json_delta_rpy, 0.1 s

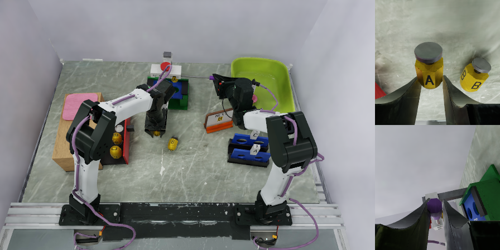R 500 -149 179, 96 20 -21, -22 1 -98, 16. L 310 89 44, 13 -2 -99, -7 -100 1, 30. Camera -178 0 946, 51 -3 -86, -1 -100 4

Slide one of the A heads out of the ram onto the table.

{"right": {"grip": 0.10}, "left": {"position": {"x": 0.2, "y": 0.1, "z": -3.1}, "rotation": {"roll": 0.2, "pitch": 0.0, "yaw": 0.0}, "grip": 0.00}}
